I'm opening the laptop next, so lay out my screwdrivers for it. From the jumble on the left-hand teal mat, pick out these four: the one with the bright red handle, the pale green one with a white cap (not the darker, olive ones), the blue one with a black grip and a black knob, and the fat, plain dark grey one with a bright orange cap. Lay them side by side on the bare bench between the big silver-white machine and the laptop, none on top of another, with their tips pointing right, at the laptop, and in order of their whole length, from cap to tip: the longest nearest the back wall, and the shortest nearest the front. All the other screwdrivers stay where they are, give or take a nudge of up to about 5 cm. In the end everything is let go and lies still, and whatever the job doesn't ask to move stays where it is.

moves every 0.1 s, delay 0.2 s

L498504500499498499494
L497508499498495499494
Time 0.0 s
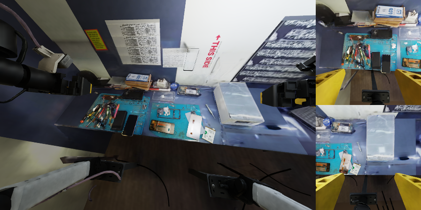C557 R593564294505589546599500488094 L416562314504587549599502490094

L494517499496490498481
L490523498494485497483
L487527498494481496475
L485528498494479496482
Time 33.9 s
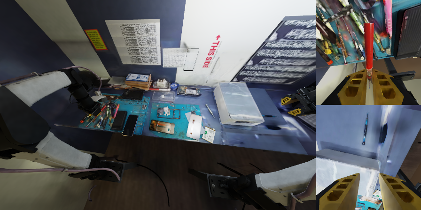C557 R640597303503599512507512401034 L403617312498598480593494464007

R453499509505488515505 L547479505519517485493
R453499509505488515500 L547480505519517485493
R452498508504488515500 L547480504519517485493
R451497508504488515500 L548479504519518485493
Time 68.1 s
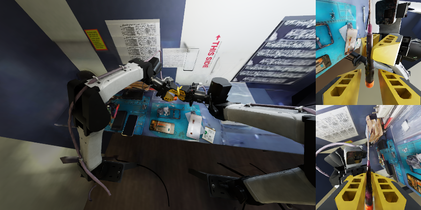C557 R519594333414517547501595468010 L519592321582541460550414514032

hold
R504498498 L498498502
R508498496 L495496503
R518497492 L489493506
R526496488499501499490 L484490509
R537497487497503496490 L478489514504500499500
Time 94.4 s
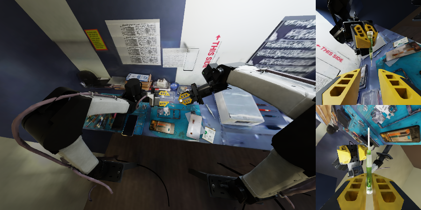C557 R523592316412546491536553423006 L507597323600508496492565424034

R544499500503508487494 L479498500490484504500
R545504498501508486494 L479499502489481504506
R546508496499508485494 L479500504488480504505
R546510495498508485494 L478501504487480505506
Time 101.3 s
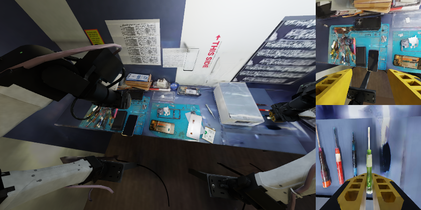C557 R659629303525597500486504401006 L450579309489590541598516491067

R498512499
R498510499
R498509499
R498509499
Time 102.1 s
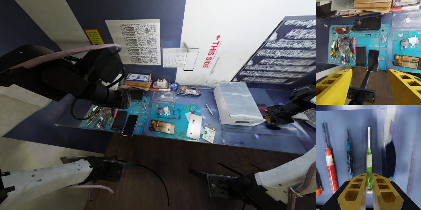C557 R658635303525597500486503401006 L450579309489590541598516491067

R499504500
R498503499
R499502500
R499502500
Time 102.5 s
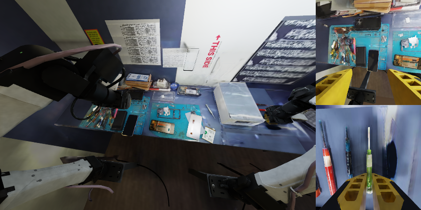C557 R658635303525597500486503401006 L450579309489590541598516491067

hold
R499501500499500501522
R499500500500500501522
R500499500500500501515
hold
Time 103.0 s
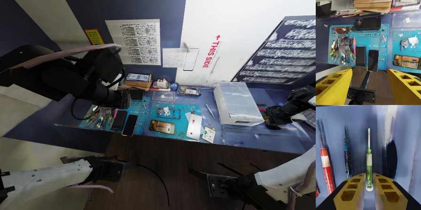C557 R658636303525597499486503401027 L450579309489590541598516491067

R500498501
R500498501
R501496502
R501494503
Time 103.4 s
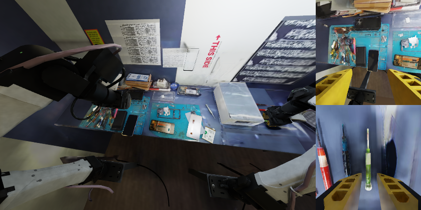C557 R658636302524597499486502401027 L450579309489590541598516491067

R503490504
R504486505
R503478504
R502472503
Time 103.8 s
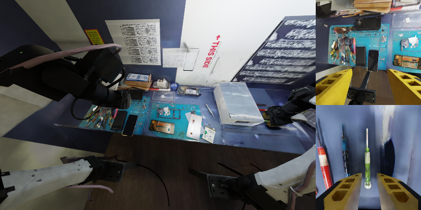C557 R658635302523597498486501401027 L450579309489590541598516491067

R500459502502500498500
R498447502503500497500
R495436502505500496518
R493428503507501494518
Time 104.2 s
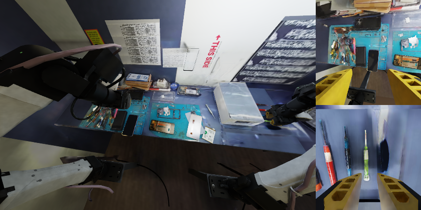C557 R656629300519598494486496401027 L450579309489590541598516491067

R491426504508501493526
R488430503507501493518
R489444504506501494515
R490455506506500495508
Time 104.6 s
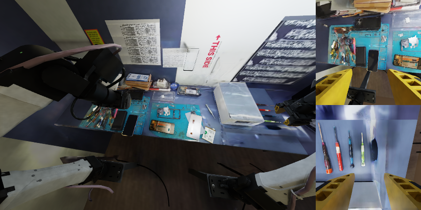C557 R654611298520598494486497401062 L450579309489590541598516491067

R494468506505501495500
R496476505505501495500
R496479505505501495500
R496479504505501496500
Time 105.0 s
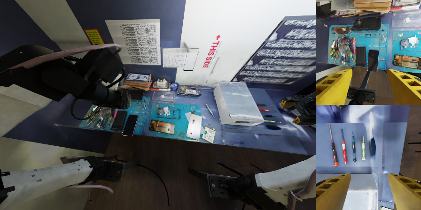C557 R652605299521598495486498401069 L450579309489590541598516491067

R496479503504501496500
R496479503504500496500
R497482504504500496500
R499488502503500497500
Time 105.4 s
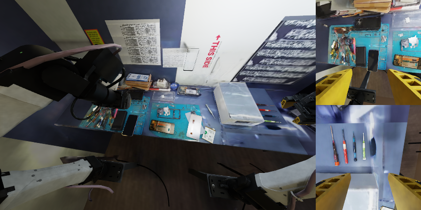C557 R651603299522597497486500401069 L450579309489590541598516491067

R500496500
hold
R500502499
R500502499
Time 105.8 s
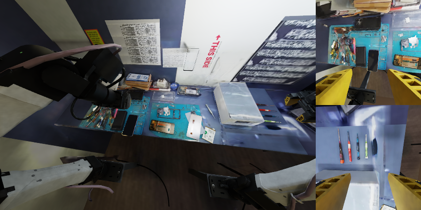C557 R651600300525597500486503401069 L450579309489590541598516491067

R500502500
R500502500
R500502500
R500502500
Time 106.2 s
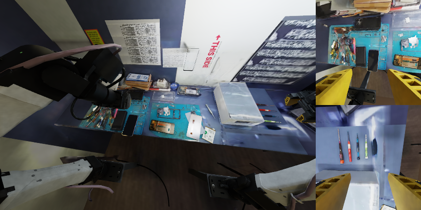C557 R651600300525597499486503401069 L450579309489590541598516491067

R500502500
R500502500
R500502500
R500502500
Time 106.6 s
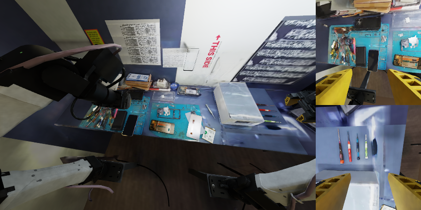C557 R651600300525597499486503401069 L450579309489590541598516491067

R500502500
R500502500
hold
hold
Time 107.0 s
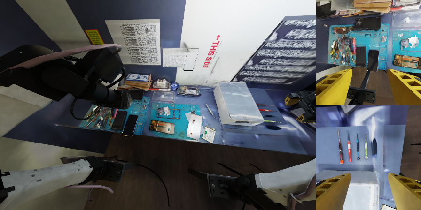C557 R651600300525597499486503401069 L450579309489590541598516491067

done
